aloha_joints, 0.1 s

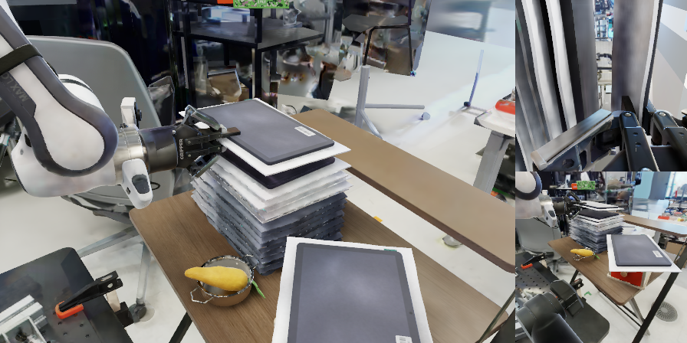R joints 67 27 -38 -139 -138 118 -90, 611 166 227, 99 -12 -5, 5 -3 100, 13. Camera 240 -432 572, 50 70 -51, 81 -58 0
[1.163, 0.468, -0.658, -2.422, -2.404, 2.053, -1.568, 0.14]

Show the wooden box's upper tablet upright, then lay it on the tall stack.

[1.128, 0.511, -0.641, -2.365, -2.413, 2.135, -1.601, 0.00]
